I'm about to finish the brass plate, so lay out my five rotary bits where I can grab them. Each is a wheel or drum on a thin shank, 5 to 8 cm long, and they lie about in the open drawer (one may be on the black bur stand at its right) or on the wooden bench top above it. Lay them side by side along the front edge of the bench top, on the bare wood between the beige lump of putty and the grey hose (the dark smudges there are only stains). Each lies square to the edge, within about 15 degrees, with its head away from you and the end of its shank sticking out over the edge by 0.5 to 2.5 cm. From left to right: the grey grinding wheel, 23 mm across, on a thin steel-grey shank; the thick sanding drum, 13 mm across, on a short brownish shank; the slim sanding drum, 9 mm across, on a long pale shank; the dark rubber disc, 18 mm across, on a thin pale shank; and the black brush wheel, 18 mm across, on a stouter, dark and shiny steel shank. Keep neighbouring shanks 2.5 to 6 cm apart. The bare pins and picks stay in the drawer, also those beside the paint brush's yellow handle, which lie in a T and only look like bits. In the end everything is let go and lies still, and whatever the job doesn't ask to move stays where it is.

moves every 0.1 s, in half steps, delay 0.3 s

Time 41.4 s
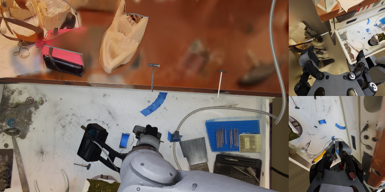C577 R476702273491590544540463584011e555623224 L342665256539559571587501451121e343665147

R501446506501536506490
R502444507501536506490e481452513
R506444512499538504490e480444510
R510440520500536503490
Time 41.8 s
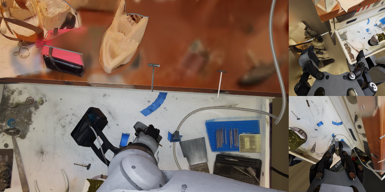C577 R477691272500590544562465570011e552619226 L342665256539559571587501451121e343665147

R513442522498536506490
R514442525495536506490
R518444533491536508490e488450496
R520444540492536511490e488448493
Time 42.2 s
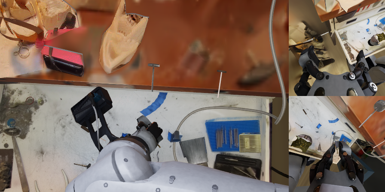C577 R479681274509591541580469551011e549611228 L342665256539559571587501451121e343665147

R530450554493536510490
R531460560489532512490
R531472563486530512490
R530480564486530512490e480482507
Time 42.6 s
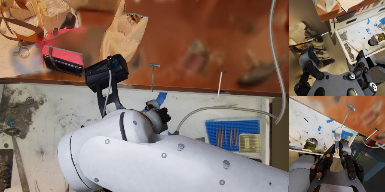C577 R483671279512594531593478531011e547604228 L342665256539559571587501451121e343665147

R528494563484530515490e476484512
R530496564488528513490
R521500543493518510490
R511516525491514508490
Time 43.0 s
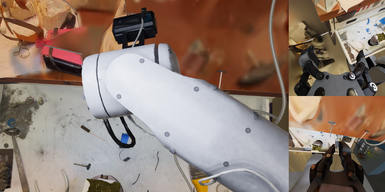C577 R489667290508598518599490512011e544602229 L342665256539559571587501451121e343665147

R507524520490514507490e480496510
R509526522491512506490e477490511
R509512519496508502490
R505510511
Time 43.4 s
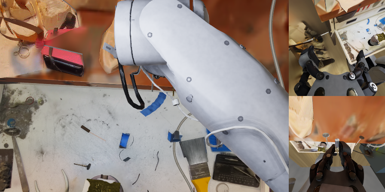C577 R493668298502599510600498499011e541602231 L342665256539559571587501451121e343665147

R499514504
R499518502e494484498
R499516502e491478496
R503508502
